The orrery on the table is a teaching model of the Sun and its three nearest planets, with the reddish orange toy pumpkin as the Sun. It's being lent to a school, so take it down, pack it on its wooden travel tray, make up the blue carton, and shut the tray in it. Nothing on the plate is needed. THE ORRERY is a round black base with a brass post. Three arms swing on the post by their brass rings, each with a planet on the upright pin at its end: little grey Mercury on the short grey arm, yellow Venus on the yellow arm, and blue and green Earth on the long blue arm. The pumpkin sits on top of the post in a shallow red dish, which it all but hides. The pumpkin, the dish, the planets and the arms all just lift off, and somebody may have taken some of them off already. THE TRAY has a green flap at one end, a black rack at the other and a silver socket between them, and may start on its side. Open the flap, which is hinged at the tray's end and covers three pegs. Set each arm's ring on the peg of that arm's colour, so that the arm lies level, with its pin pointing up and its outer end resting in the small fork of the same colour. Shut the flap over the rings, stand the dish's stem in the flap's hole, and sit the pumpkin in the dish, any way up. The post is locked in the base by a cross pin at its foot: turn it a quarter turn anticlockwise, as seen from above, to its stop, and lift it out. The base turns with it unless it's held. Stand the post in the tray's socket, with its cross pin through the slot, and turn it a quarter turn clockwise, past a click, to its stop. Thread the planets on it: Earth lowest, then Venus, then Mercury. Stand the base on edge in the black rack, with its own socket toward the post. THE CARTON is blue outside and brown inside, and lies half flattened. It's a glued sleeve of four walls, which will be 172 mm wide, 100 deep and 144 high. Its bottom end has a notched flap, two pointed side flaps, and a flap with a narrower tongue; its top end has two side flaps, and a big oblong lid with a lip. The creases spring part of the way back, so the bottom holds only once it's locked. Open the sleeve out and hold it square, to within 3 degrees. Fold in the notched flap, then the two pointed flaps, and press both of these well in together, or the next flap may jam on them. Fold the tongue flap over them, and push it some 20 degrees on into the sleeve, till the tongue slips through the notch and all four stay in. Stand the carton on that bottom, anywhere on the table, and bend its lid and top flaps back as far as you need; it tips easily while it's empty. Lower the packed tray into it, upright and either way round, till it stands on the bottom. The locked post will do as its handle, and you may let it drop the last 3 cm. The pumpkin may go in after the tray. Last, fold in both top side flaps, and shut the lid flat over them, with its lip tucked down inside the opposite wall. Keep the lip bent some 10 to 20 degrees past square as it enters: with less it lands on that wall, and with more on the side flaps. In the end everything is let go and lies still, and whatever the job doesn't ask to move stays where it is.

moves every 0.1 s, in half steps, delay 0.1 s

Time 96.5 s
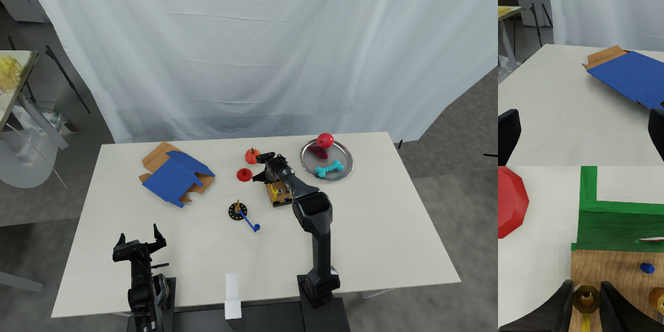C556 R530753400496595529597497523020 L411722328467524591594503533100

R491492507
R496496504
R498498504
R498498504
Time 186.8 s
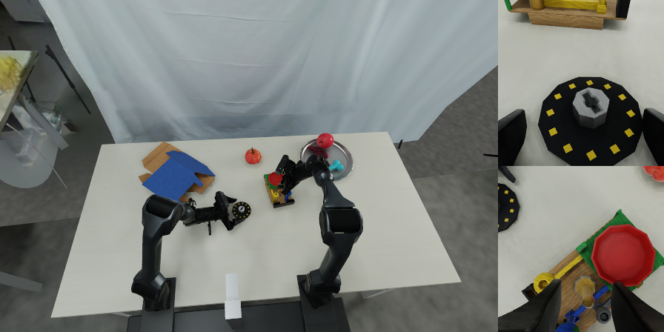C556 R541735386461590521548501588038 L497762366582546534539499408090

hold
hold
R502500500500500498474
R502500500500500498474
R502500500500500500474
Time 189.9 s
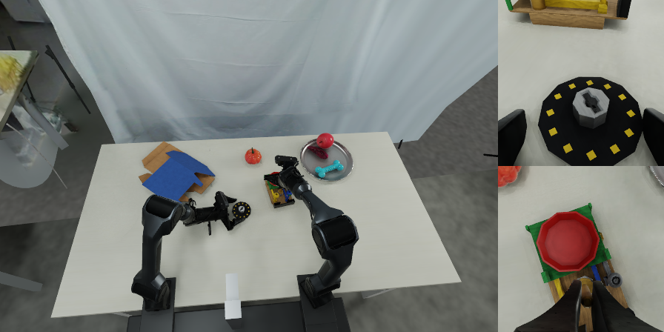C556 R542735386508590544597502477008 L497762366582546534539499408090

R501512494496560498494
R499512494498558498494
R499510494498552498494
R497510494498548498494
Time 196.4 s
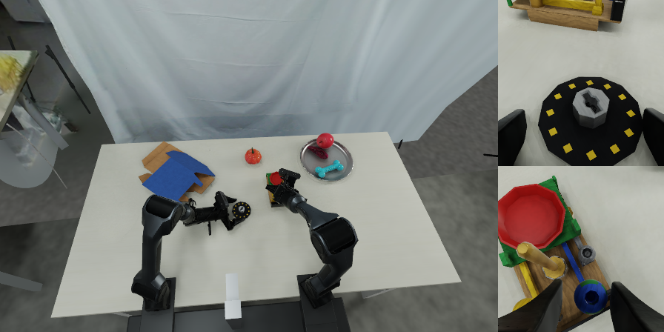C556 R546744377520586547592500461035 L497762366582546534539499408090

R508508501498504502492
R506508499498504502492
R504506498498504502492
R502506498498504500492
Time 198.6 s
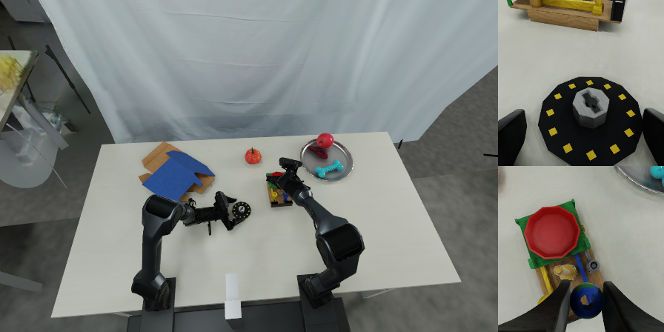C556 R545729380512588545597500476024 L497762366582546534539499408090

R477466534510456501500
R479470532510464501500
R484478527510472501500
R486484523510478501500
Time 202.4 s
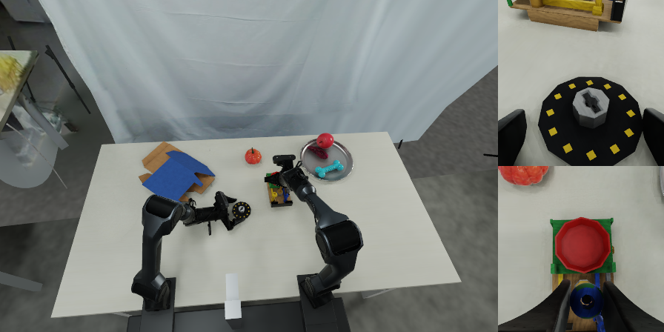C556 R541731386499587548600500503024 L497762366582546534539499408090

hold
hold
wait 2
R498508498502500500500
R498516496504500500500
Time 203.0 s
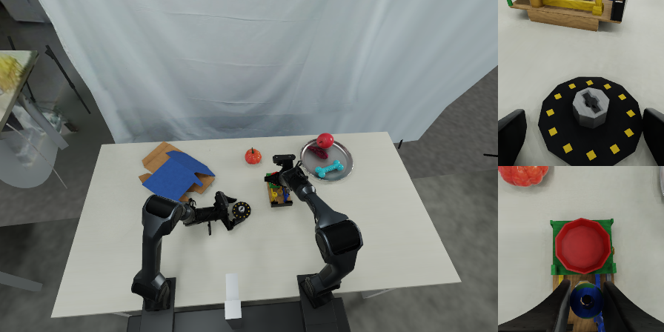C556 R541731386499587549600500503024 L497762366582546534539499408090

R499528494
R499536494504498500500
R498540496
R498544498
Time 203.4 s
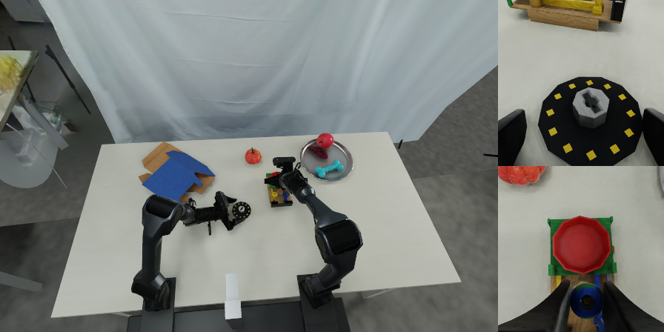C556 R541735386499586551600500502024 L497762366582546534539499408090

R498546498
R498544496
R498532496
R498528496
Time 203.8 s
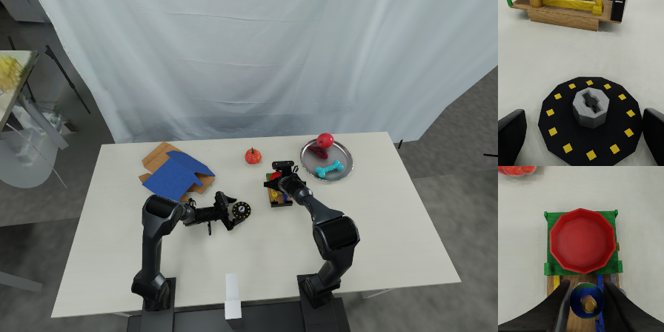C556 R541741386499586551600500503024 L497762366582546534539499408090

R498524496
R498526496
R498522496
R498522498
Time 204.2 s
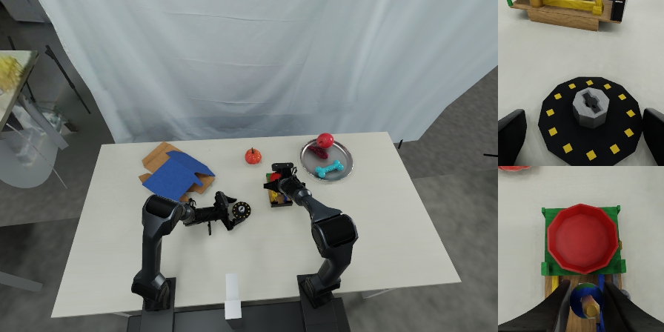C556 R541743386499586551600500503024 L497762366582546534539499408090

R498522498
R498522498
R498518498
R498512496
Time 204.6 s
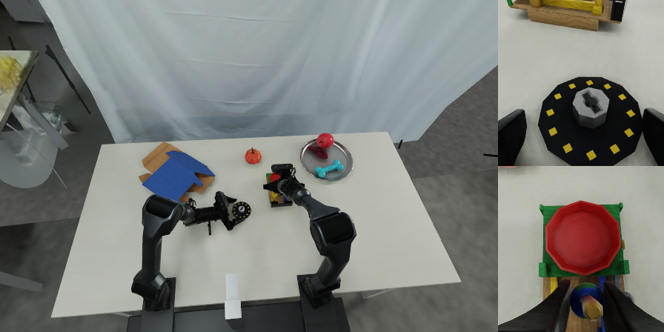C556 R541746387499586551600500503024 L497762366582546534539499408090

R498508496500498502514
R498508496500498502512
R498508496500498502506
R501508494
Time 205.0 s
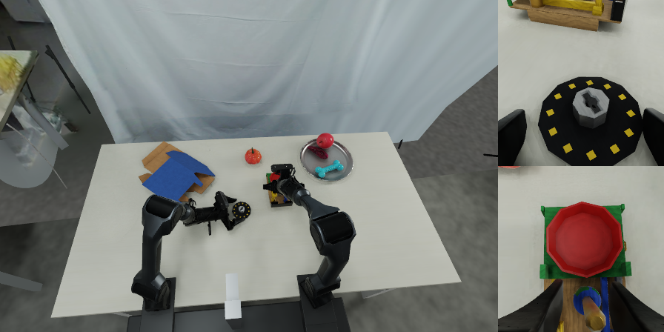C556 R541746387498586552600500503035 L497762366582546534539499408090

R503508494
R502506496
hold
hold
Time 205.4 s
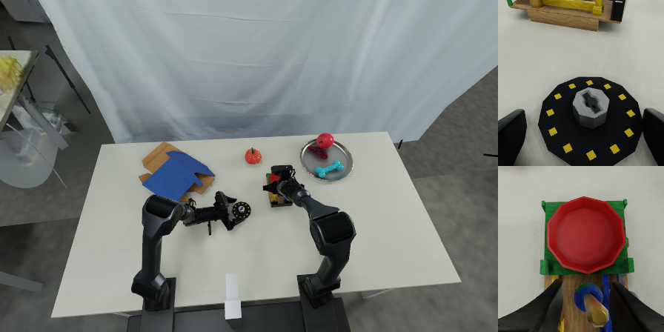C556 R541747386498586551600501504035 L497762366582546534539499408090

hold
hold
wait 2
R499482490
R500464478
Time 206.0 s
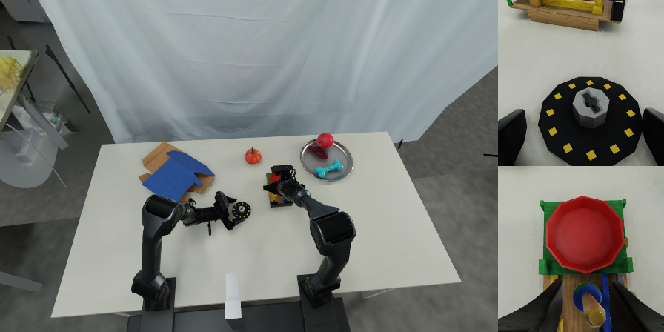C556 R541747386498586551600501504035 L497762366582546534539499408090

R494444459
R487432443498496498500
R472450431498492498500
R461470426498488498500
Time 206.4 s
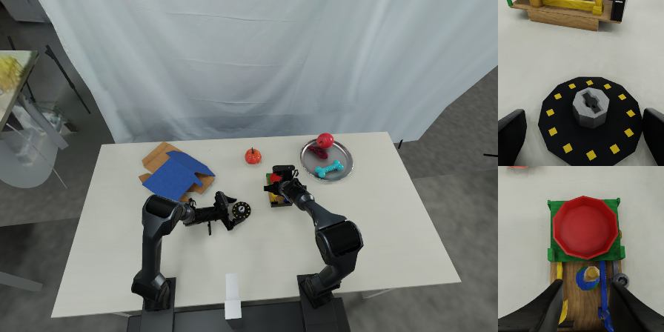C556 R540737379497586551600501504035 L497762366582546534539499408090

R465486439498490498500
R474490453498492498500
R488490475
R495492488
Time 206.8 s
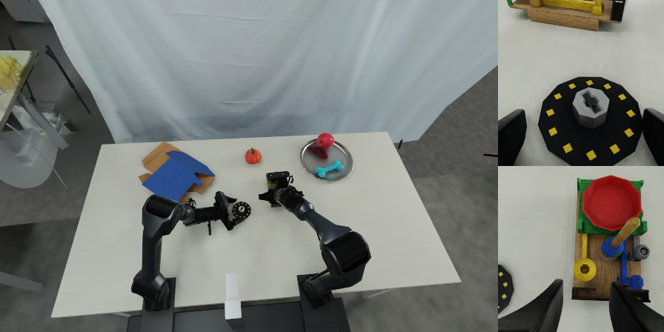C556 R534736371494586550599501510035 L497762366582546534539499408090

R499494494
R500496496
R500494496
R500494496
R500496496
hold
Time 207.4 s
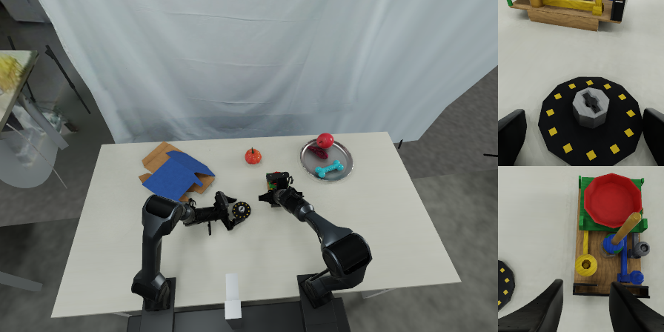C556 R534736371495586550599500510035 L497762366582546534539499408090

hold
hold
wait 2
R499520512
R500538522
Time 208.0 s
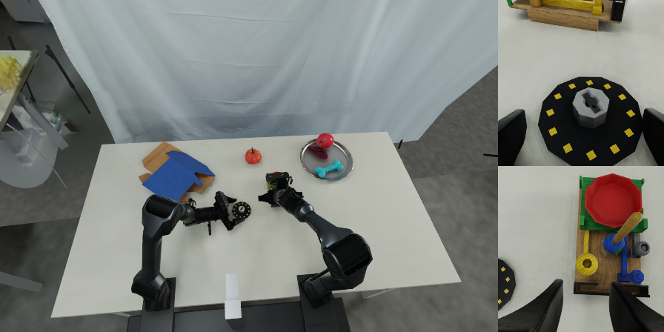C556 R534736371495586550599500510035 L497762366582546534539499408090

R498544526
R499544528
R499536528
R500532524
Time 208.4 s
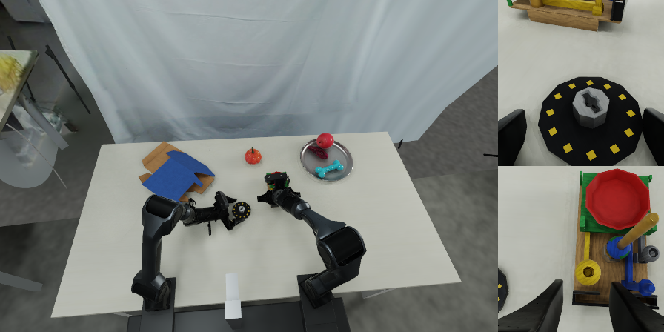C556 R534742374495587550599499511035 L497762366582546534539499408090

R500526522
R500520518
R500518518
R498518518
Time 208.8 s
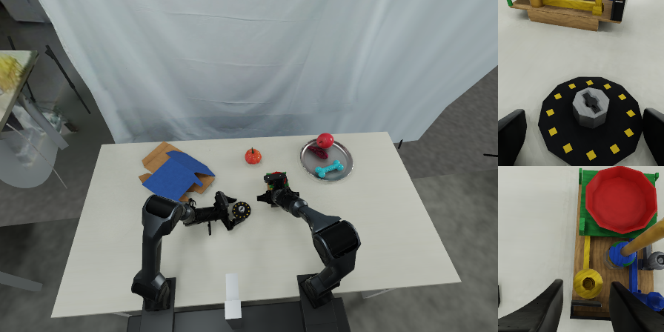C556 R534746376495587550599499511035 L497762366582546534539499408090

R498518518
R498516518
R501510516
R499504514
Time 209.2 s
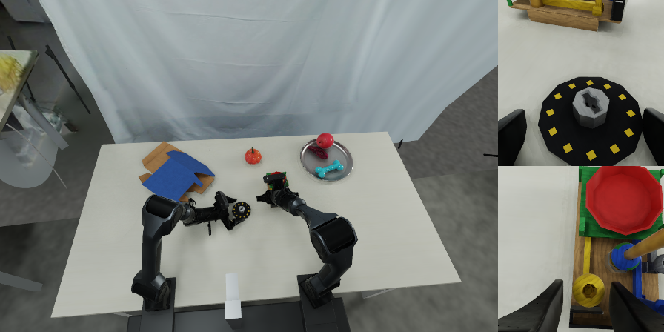C556 R534749377495587549599499511035 L497762366582546534539499408090

R499502512502502502495
R499500510502502502495
R499500510502502502492
R499500510502502502492
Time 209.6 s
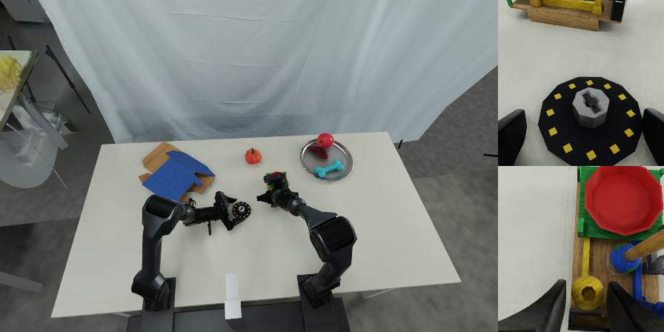C556 R534749377496587550599499510028 L497762366582546534539499408090

R499500510502502502492
R499498508502500502492
R497498506502500502492
R498498504502500502495
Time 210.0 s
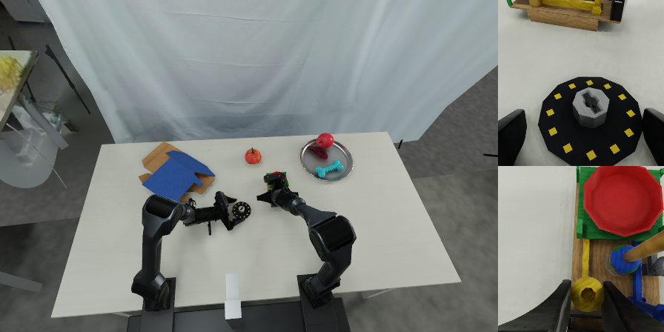C556 R534749378495587550600500510023 L497762366582546534539499408090

R498498504502500502495
R498498502502500500506
hold
hold
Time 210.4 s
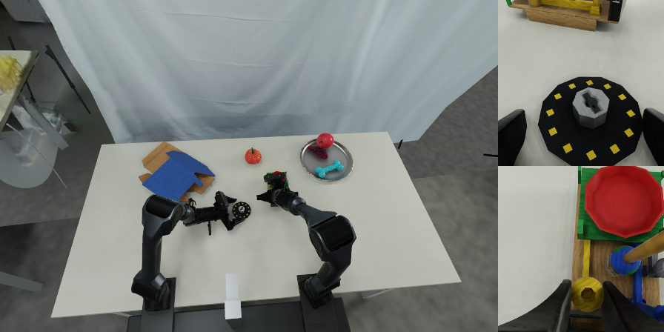C556 R534749378495586551600500509023 L497762366582546534539499408090

hold
hold
R498492500
R498484500
R500472500
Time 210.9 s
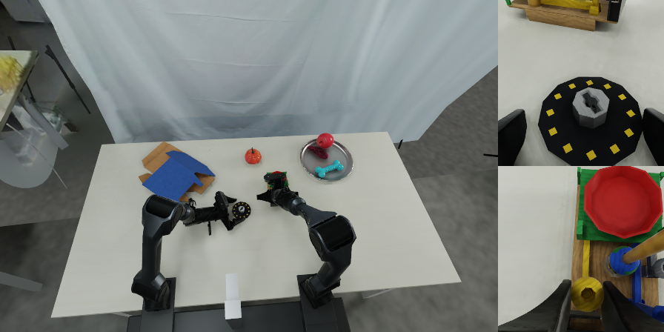C556 R534748379495586551600500510023 L497762366582546534539499408090

R500462498500500500500
R504440498
R510424497
R514408499496504500500
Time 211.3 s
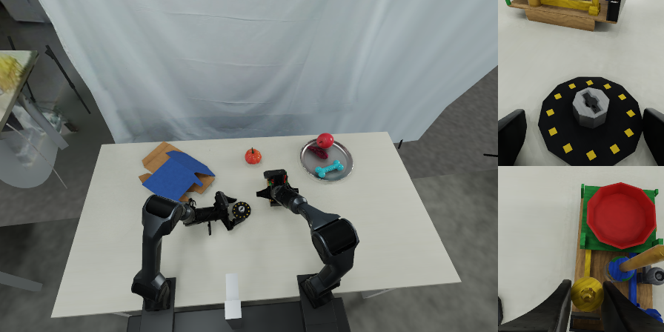C556 R533740380494585552599500510023 L497762366582546534539499408090

R518402500496506500500
R525424508496508500500
R531452513496510500500
R531474515494510499500
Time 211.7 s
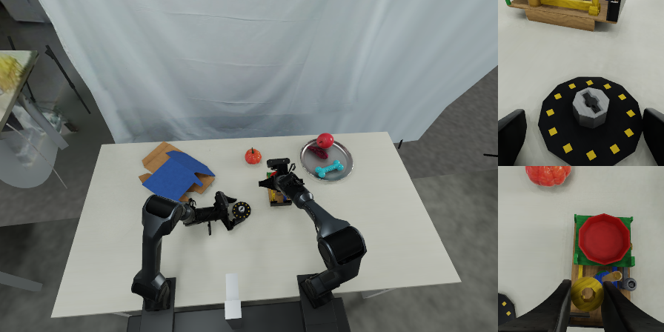C556 R536726383496585553600501506023 L497762366582546534539499408090

R525486508494508499500
R519502508494506499500
R518512506496506500500
R516516505496506500500
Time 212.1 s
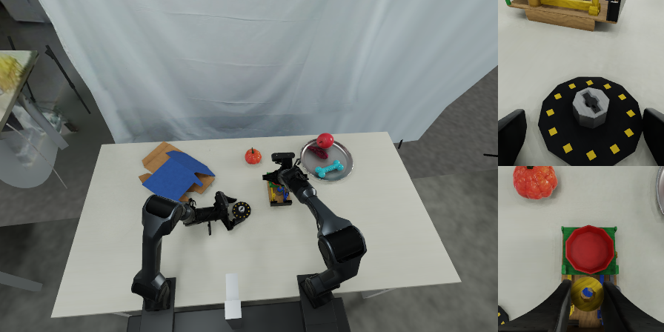C556 R539724386498585553600501502023 L497762366582546534539499408090

R514512505496506502500
R510514503
R506516501
R502518498
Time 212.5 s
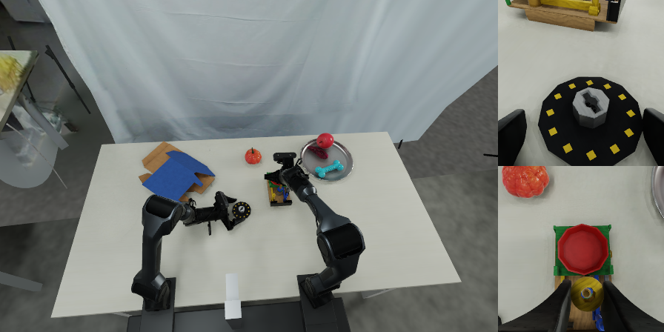C556 R540726387499585552600501501023 L497762366582546534539499408090

R502516496
R503516492
R505514492
R505512490
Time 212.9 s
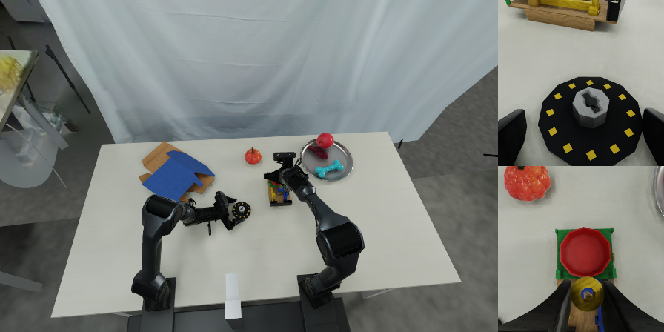C556 R540726387498585553600502500023 L497762366582546534539499408090

R505512490
R505512490
R505510492
R502506496
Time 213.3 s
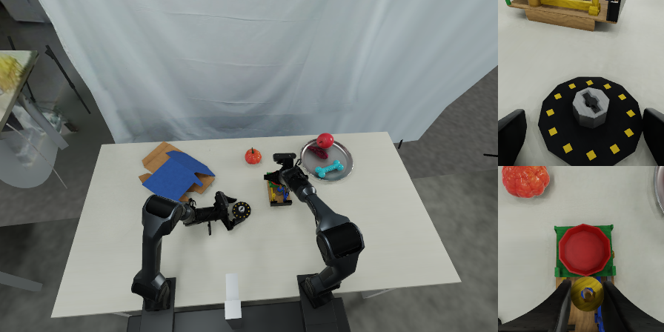C556 R540728386499586552600501500023 L497762366582546534539499408090

hold
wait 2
R504504496
R505508494498498498500
R505510494
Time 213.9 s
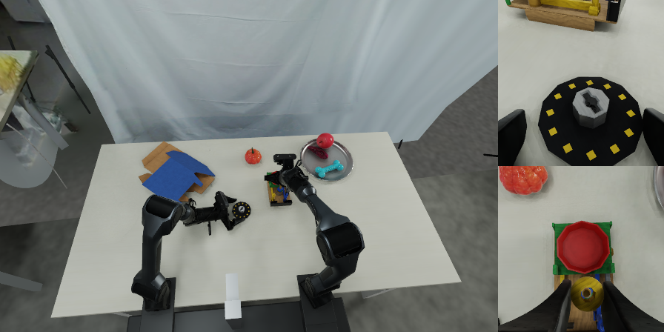C556 R541729386499586551600501500023 L497762366582546534539499408090

R500508498498498498500
R500506500
R500506502
R500508502498498498500
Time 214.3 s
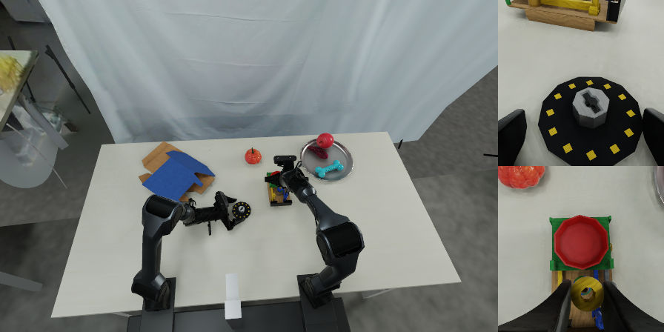C556 R541730385500587550600501500023 L497762366582546534539499408090

R500510502
R500512500
R500516498494498497500
R502516498494500497500
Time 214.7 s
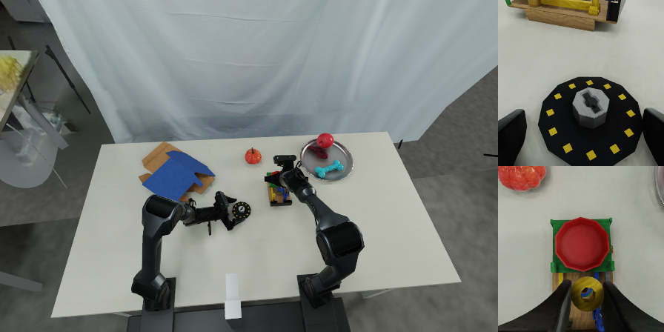C556 R541730386499586551600501500023 L497762366582546534539499408090

R502514496494500497500
R500514496494500497500
R500514496494500497500
R500514496494500497500
R503514494494500497500
R503514494494500497500
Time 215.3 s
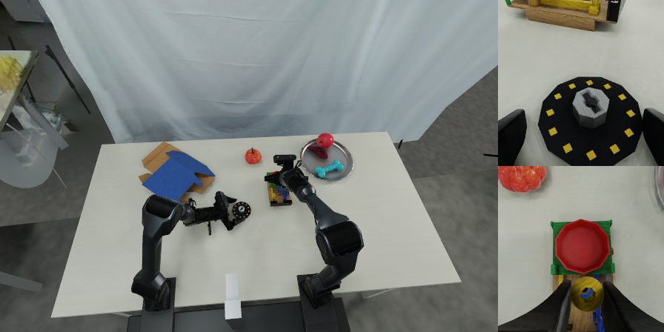C556 R541730386499586551600501500023 L497762366582546534539499408090

R503514492
R501512494
R501510494
R501510494
R501512494
R501512494
R501510494
R501510494
R501510494
R501510494
R501510494
R500504496498500500500
R498498496500500500500
R498492496502498500500
R498486498504498502500
R498488498
R498488498
R498490496
R498490496
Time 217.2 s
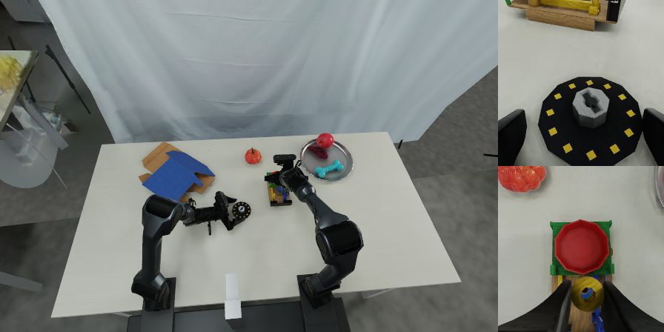C556 R541730387499586551600500501023 L497762366582546534539499408090

R498488496
R498490496
R498490498
R498490500
R498490502
R500490502
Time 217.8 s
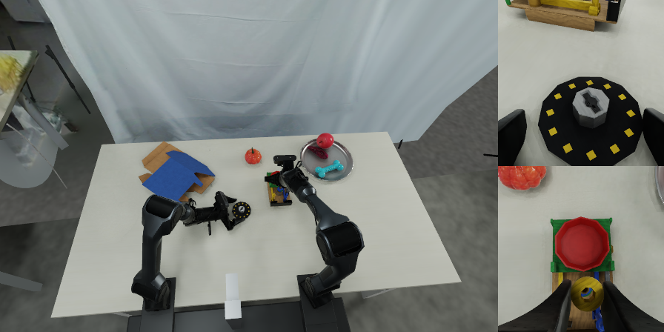C556 R541730386499587550600501501023 L497762366582546534539499408090

R500492504
R500492504
R497492506
R499492506
R500492504
R500494504
R500494504
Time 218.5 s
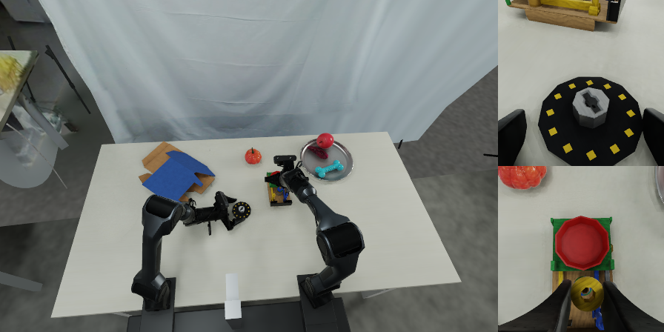C556 R541729385499586550600501501023 L497762366582546534539499408090

R498496504
R500496504
R500496504
R500498504
R498496504
R498498504
hold
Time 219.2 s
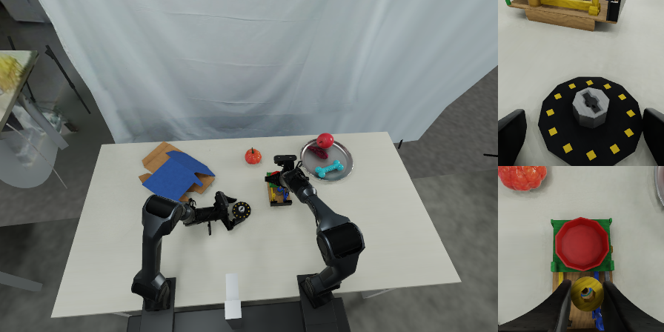C556 R541729386499586551600501501023 L497762366582546534539499408090

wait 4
R500502498
R500504498
R500506498498502498500
R500510496
R500512496
R500514496
R500516496494498497500
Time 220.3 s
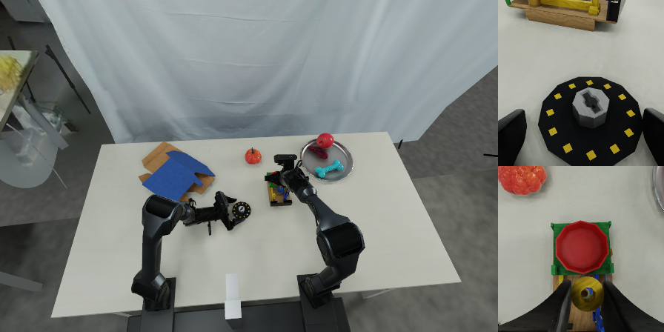C556 R541729386499586552600501500023 L497762366582546534539499408090

R498518496494498497500
R499518494494498497500
R500516496
R500514496
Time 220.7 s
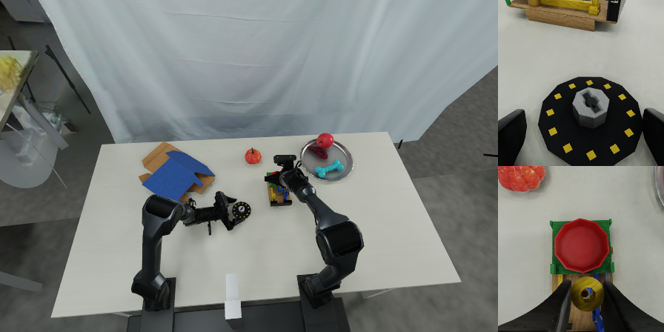C556 R541730386499586551600501500023 L497762366582546534539499408090

R501512494
R499510494
R501510494
R501510494
R501510494
R500510496
R500508496
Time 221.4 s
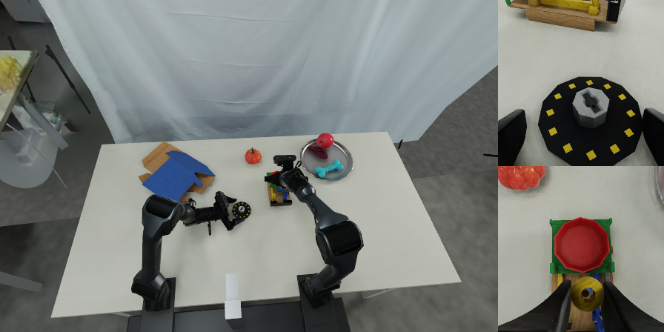C556 R541731386499587550600500500023 L497762366582546534539499408090

R500506496
hold
hold
hold
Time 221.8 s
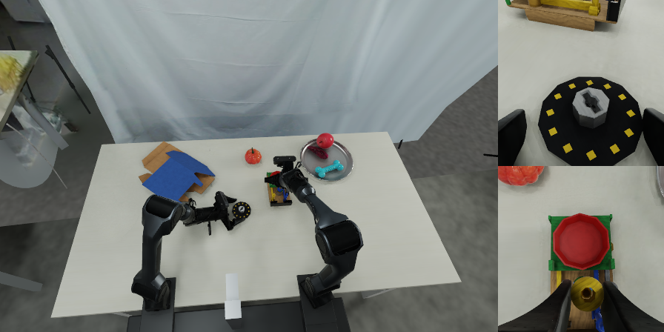C556 R541732385500587549600500500023 L497762366582546534539499408090

hold
R496506500502500500500
R494512497506502501500
R496522498
R498528500
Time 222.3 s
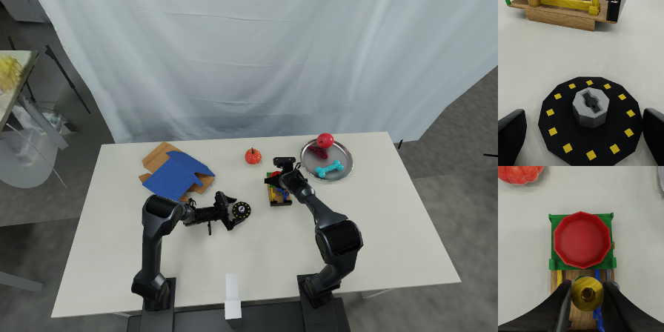C556 R541734385499587550600501500023 L497762366582546534539499408090

R500532502
R500536502
R500536502
R500532502
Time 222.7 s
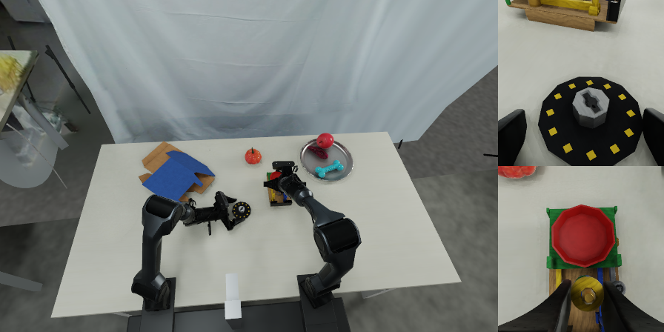C556 R541739385500586551600501499023 L497762366582546534539499408090

R500522502
R500520502
R502518504
R502518504
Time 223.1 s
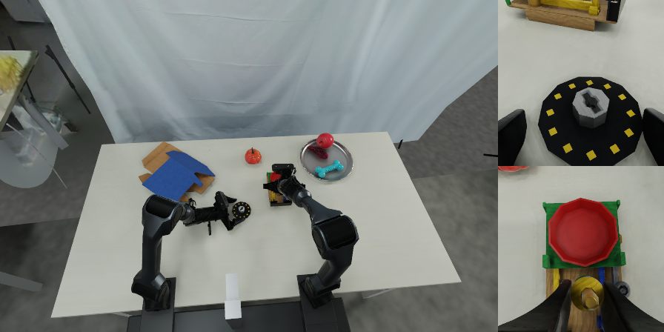C556 R541743385500586551600501499023 L497762366582546534539499408090

R500512502
R500512502
R502514504
R504516504
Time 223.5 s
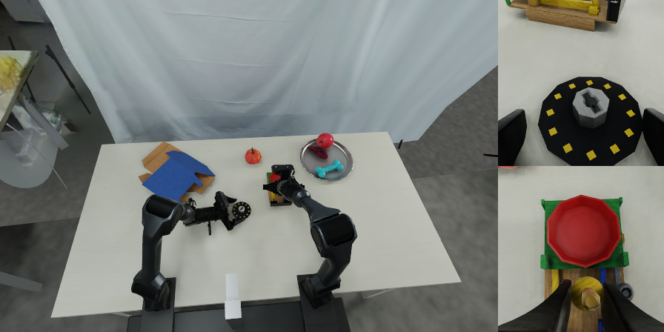C556 R541745386500586551600501500023 L497762366582546534539499408090

R502512502
R502506502
R502502502500500500514
R502500502500500498512
